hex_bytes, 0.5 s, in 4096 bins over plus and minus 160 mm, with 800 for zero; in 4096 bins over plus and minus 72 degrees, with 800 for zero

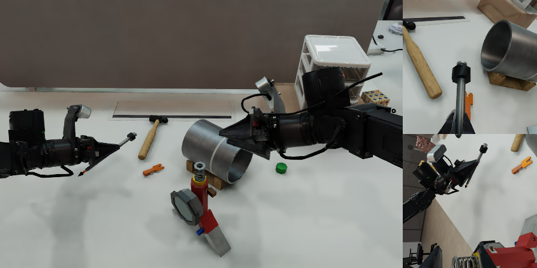R 53 391 466, -89 38 27, 45 83 33, 31. L -205 510 571, 77 33 54, 63 -44 -63, 8. Camera 606, 0 63 77, 100 0 0

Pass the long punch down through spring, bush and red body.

8D471388A81576198E9F97E3E2388B7028AD5F6FFF
